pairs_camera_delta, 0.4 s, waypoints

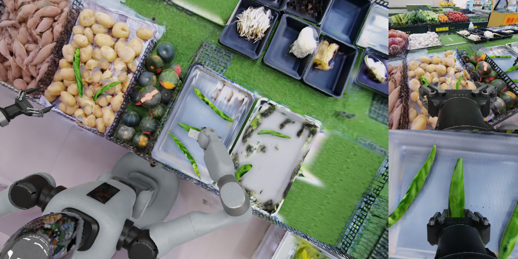R 39 24 1388, -8 -8 99, 35 -94 -4, 37. L -653 -148 1078, 62 -50 61, 67 74 -7, 102. Camera 1354, 0 -6 -100

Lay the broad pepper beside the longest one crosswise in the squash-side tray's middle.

R: position x=-1 y=+0 z=+2 rotation rx=-0.2 ry=+0.3 rz=-0.1 grip=+13
